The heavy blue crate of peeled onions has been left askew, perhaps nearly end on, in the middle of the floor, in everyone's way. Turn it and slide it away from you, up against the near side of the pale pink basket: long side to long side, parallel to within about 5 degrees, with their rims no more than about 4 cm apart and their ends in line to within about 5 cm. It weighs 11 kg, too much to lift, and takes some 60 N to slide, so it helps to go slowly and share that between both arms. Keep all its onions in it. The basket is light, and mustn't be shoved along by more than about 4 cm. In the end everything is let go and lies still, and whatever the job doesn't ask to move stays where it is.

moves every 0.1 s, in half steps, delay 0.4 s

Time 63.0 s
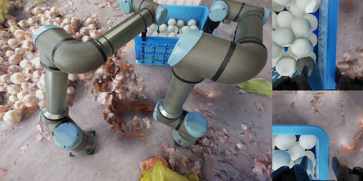C561 R601669432499600500491500400053 L509670443500600499492499400054

L505508480
L502502492
hold
hold
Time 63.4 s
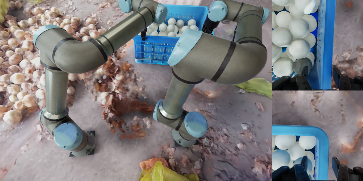C561 R601669432499600500491500400053 L508670443499600498492498400053

hold
R503500512 L501500512502502500500
R507500522500504500500 L503500524
R507500526 L503500528504504500500
R505498524 L501500528
R503494526 L501496528
R504492532 L502494534
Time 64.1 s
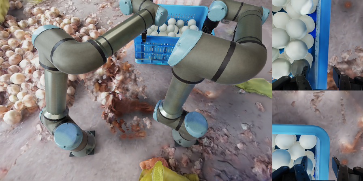C561 R601669433500600500491500400053 L509670442500600499491499400053

R500500500500500500500 L500500500
R500500500 L500500500500500500500
L500504504
R498506492 L498506498
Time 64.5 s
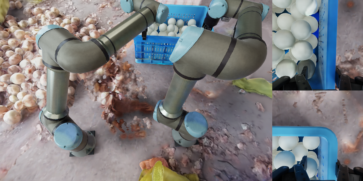C561 R601670436499600499489499401054 L510670445499600500489499401053

L500504500
hold
R504500504 L500504504
R506500508502500498500 L502504508
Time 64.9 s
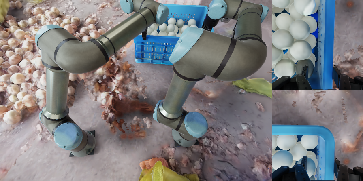C561 R601670435499600499489499401053 L510670445499600500490500401053

R507496518 L503500520
R507494526 L503494528
R504492532 L502492534
R504488538 L502488542
R500500500500500500500 L500500500500500500500
R500500500 L500500500
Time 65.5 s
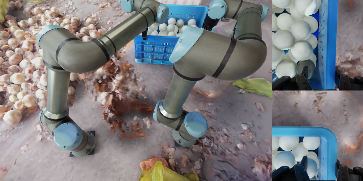C561 R602670437500600499489499401054 L510670446499600499489499401053

R495504478 L500504498
R497502488
R500502492 L496504494
hold
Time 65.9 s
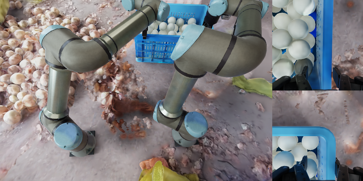C561 R602669439500600498489498401053 L510670447498600498489498401053

hold
R503500512502498500500 L502498506
R509500522 L501498512502498498500
R509500522 L501500512
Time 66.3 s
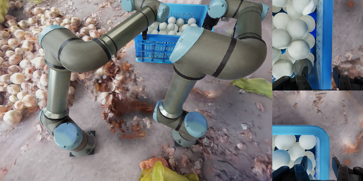C561 R602669437500600499489499401053 L510670447499600498489498401053

R505498522 L501500518
R501494524 L501496524
R500492532 L502494534
R502488540 L502490542
R500500500 L500500500500500500500
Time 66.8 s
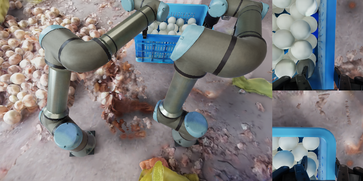C561 R603669440500600500490500400053 L510670448500600499490499401053

R500500500 L500500500
R499500486 L495506478
R497506486 L493510482
hold
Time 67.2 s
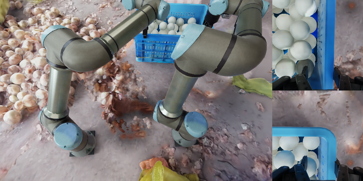C561 R603668441500600499490499401053 L511669450499600498490498401053

hold
hold
hold
R503506510 L501498512502498500500
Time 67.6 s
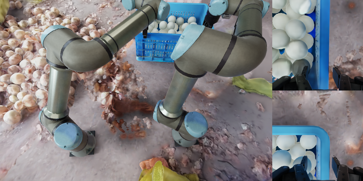C561 R603668441500600500490500400053 L511669449499600498490498401053

R505512520498498500500 L503500522504496498500
R505510518 L503500522
R501502522 L501502522
R501494524 L501496526
R502492532 L502494532
R500500500500500500500 L500500500500500500500
R500500500 L500500500
